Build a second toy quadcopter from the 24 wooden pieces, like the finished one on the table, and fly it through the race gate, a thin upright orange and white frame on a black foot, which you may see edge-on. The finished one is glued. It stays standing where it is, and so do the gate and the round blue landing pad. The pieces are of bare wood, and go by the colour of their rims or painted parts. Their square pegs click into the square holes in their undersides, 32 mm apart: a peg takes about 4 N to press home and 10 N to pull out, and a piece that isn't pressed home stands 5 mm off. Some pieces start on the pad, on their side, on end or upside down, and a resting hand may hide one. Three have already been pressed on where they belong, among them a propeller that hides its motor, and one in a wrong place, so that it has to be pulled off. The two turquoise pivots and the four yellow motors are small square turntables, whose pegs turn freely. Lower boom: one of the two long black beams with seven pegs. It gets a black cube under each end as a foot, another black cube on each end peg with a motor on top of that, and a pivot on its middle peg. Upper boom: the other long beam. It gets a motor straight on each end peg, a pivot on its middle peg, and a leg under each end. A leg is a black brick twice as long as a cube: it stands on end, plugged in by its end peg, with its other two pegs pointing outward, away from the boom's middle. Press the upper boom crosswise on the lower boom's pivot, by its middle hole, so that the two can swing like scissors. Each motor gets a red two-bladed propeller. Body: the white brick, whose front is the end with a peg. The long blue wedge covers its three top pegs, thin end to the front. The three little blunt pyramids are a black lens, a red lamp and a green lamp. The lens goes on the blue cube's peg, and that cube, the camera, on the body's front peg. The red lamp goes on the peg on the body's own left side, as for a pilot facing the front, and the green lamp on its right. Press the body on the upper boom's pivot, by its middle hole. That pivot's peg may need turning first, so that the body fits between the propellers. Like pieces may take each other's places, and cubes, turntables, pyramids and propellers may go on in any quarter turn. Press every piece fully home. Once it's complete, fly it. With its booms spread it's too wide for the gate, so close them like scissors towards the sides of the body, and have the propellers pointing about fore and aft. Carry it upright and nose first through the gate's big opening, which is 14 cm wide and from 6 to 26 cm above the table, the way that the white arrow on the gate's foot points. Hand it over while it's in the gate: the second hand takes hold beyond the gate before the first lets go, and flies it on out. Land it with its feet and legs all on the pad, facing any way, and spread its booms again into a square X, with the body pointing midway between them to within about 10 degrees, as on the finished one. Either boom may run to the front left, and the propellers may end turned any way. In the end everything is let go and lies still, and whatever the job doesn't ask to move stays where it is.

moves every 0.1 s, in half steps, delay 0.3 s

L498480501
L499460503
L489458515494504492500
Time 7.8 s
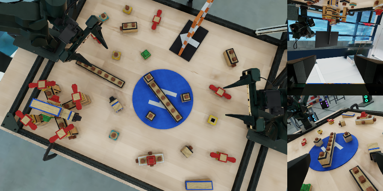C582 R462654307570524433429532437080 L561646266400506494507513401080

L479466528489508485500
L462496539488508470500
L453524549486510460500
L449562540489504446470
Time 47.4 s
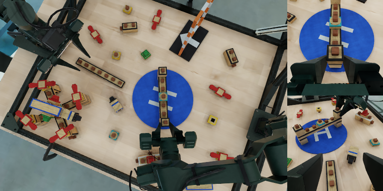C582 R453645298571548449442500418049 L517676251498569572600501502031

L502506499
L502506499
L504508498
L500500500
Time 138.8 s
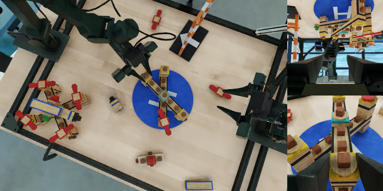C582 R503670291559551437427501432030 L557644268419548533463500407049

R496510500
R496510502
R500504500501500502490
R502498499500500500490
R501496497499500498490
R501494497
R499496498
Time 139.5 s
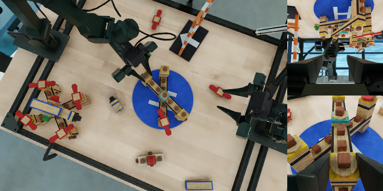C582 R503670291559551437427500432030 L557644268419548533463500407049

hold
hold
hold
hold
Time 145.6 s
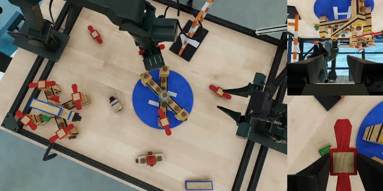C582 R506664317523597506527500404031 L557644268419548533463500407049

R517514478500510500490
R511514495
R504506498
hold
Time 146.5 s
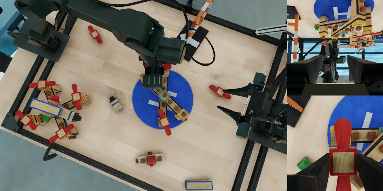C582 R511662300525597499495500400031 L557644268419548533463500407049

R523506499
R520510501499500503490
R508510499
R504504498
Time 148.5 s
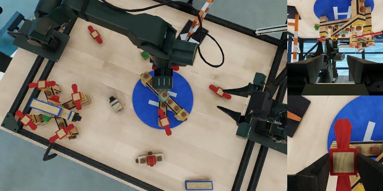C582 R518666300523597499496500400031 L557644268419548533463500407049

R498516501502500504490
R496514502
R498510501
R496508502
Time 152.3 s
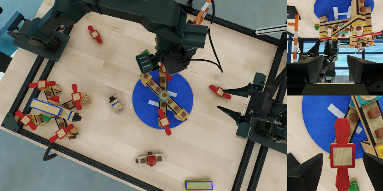C582 R518663300508597478407499464049 L557644268419548533463500407049

R425492544500492500500
R418494568500492500500
R407500585500492500500
R400506593500490500500
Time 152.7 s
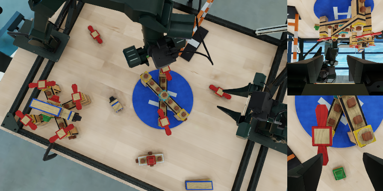C582 R507657304508597478408499462049 L557644268419548533463500407049

R391516588500490500500
R386522581500490500500
R380532566498490501500
R376540557498490501500
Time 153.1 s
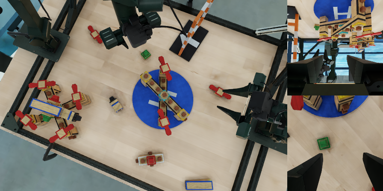C582 R491656319510597479410500456049 L557644268419548533463500407049

R380554549500490500500
R383562546500490500500
R409562546500490500500
R433556547500492500500
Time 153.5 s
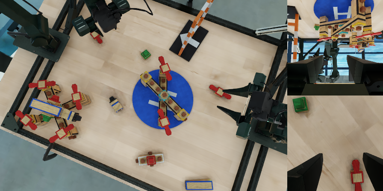C582 R468661333512597479414499450049 L557644268419548533463500407049

R458550545499494498500
R472548544
R489548522
R499548503500498500500
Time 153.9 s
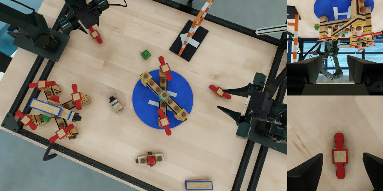C582 R449673343513597480417500444049 L557644268419548533463500407049

R500528496
R500510500
hold
hold
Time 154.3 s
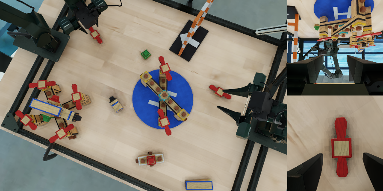C582 R446683348515597480418501442049 L557644268419548533463500407049

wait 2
R502520495
R505538491
R506544489498500501492
R505540491498500501492
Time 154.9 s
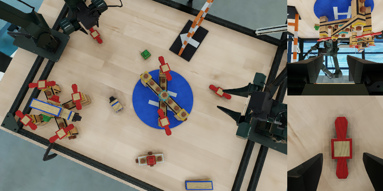C582 R446684348515597480418500442049 L557644268419548533463500407049

R502522495500500500474
R498508496500500500478
R501500497500500500487
R499502498500500500491
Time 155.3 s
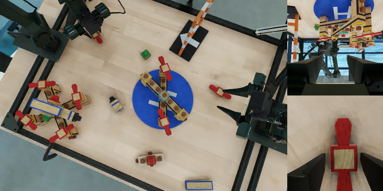C582 R447691346515597480418500442038 L557644268419548533463500407049

R499502498500500500491
R500500500500500500491
R500482500
R504464500
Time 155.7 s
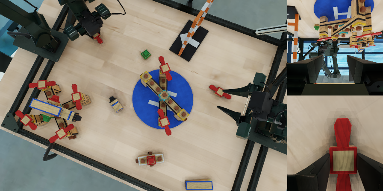C582 R447692346515597480418500442031 L557644268419548533463500407049

R533444495
R558434489501496502490
R593430475503494501490
R607434461503492503490
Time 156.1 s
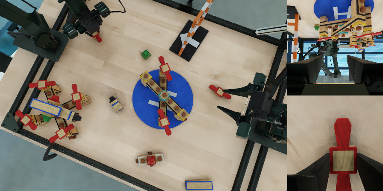C582 R448687346514597480418500442031 L557644268418548533463500407049

R614438440503492501490
R609442427502492499490
R596446413499492498490
R590448403499492498490
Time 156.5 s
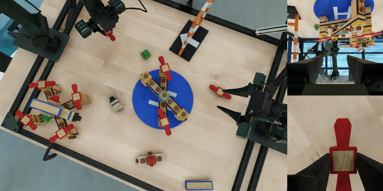C582 R466674340514597482421500439031 L557644268418548533463500407049

R576454391497492499490
R568458381497492497490
R552472390497494497490
R540482403497494499490
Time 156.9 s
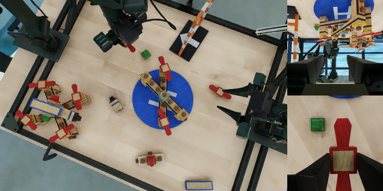C582 R485664322515597482424500435031 L557644268418548533463500407049

R526502437
R519516462
R510514487
R505504496
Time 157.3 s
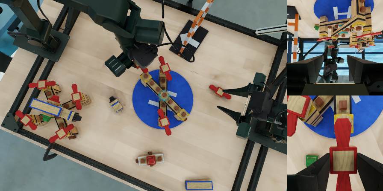C582 R494660303516597482426499433031 L557644268418548533463500407049

hold
hold
hold
hold
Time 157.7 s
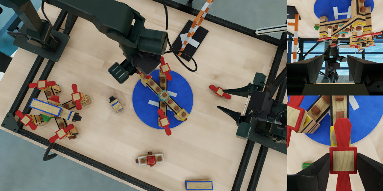C582 R496662298516597482427499432031 L557644268418548533463500407049

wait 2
R512500487
R525500472
R526504474
R520510479499500498490
R509510490
R505506496
R503506501
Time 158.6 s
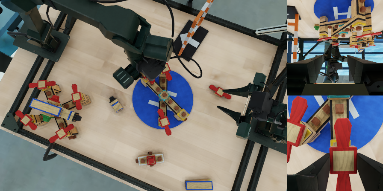C582 R500662294516597481427499432031 L557644268418548533463500407049

R500506500
R500506500
R498506501
R499504503
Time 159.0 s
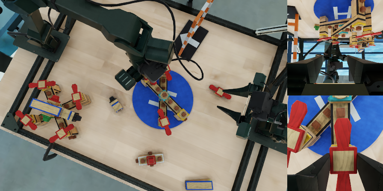C582 R501664293517597481427499432031 L557644268418548533463500407049

R500504504
R499502503
R496500502
R497502497
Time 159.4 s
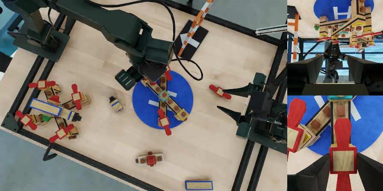C582 R501665293517597481427499432031 L557644268418548533463500407049

R498502494
R501502497
R504502500
R503506501
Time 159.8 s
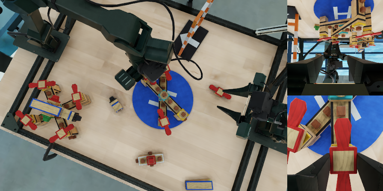C582 R501665293517597481427500432031 L557644268418548533463500407049

R501508502
R499512503
R498512501501500502490
R497514499
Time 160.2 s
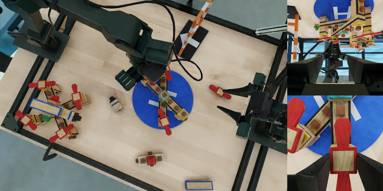C582 R501665293517597481427499432031 L557644268418548533463500407049

R496514502
R496508502
R498508501
R498506501
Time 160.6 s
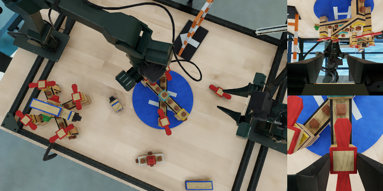C582 R501667293517597481427499432031 L557644268418548533463500407049

R498508501
R500500500
R502494499
R502496499500510500490
R500500500499522498490
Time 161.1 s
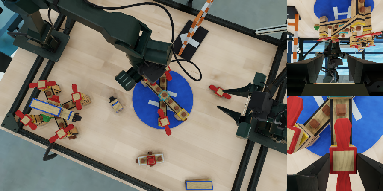C582 R501667293517597481427500432031 L557644268418548533463500407049

R500500500502540499490
R497500499502552499490
R499500498502546499490
R499500498500534500490
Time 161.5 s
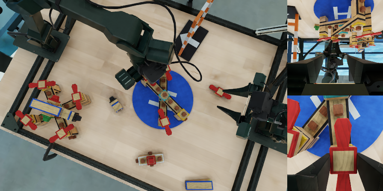C582 R501667293515597480421499439031 L557644268418548533463500407049

R501500502500516500490
R500500500500506500490
hold
hold
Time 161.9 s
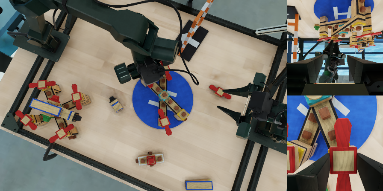C582 R501667293509597477407500463031 L557644268418548533463500407049

L506518510497504488500
R499502498 L511538521495508476500
R500500500500500500520 L528566536487512458500
R498500501500500500520 L542590545481516443500
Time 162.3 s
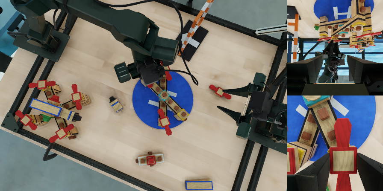C582 R501667293508597477406500465031 L557644268419548533462500407049

R498480505500500500514 L561604542471516434500
R494460511 L573608535462516433500
R476428510497490488500 L569596521460514445500
R456410509494482481500 L560584510463510457500
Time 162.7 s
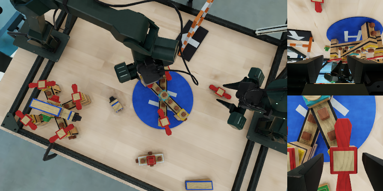C582 R501667293508597477406500465048 L563658276441574533454504411049

R438414506490476476500 L530564505478506477500
R429428505488474475500 L509550505489504489500
R426446509484474472500 L498526501
R424454510482474471500 L500508500
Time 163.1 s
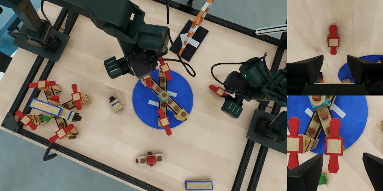C582 R495652294518595475410506457048 L575677280475596515448500415049

R424468514479474474500
R426476515477474475500
R430488518472474475500
R431496517470476475500
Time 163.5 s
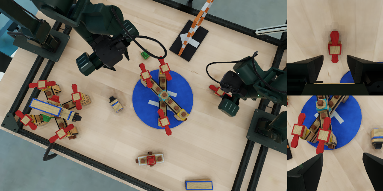C582 R480641296541586470421516440048 L575682280478597512447499415049

R438508519468478479500
R442516517466480479500
R454526514466480481500
R461534511467482483500
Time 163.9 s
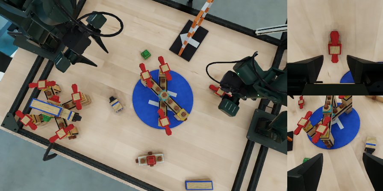C582 R466638300560571463436515425048 L575682280478597512447499415049

R475528508473488487500
R483522505479492491500
R493510503490496496500
R498504501
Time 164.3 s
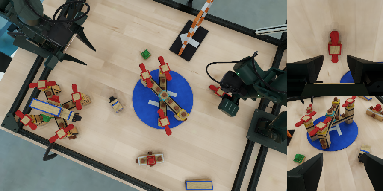C582 R458642302572555458447505415048 L575682280478597512447499415049

hold
hold
hold
hold
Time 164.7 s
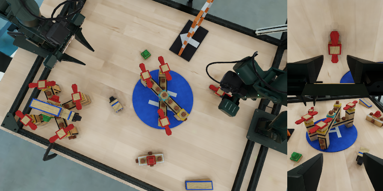C582 R456645303576549457451499413048 L576682280478597512447499415049

L497520503
L492540506
L490542506501500502493
L492538506501500502492
L495522504500500500474
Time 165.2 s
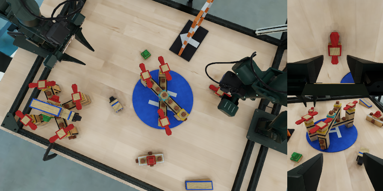C582 R456645303576549457451499413048 L575683280478597512447498415049

L499508503502500499478
L498500501502498499487
L500500500500500500491
L498500501500500500491
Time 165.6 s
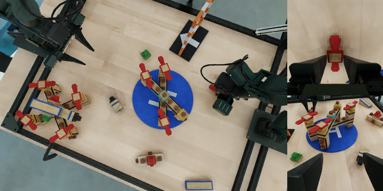C582 R456645303576549457451500413048 L574690282477597513447499415035

L498498501500500500491
L498482501
L496466502
L472444501499504498490
L447430498497508499490
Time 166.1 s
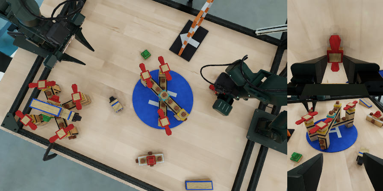C582 R456645303576549457450500413048 L574690281478597513447499415031

L417422487497514499490
L402424477499518498490
L395426459499518498490
L397430449500518500490
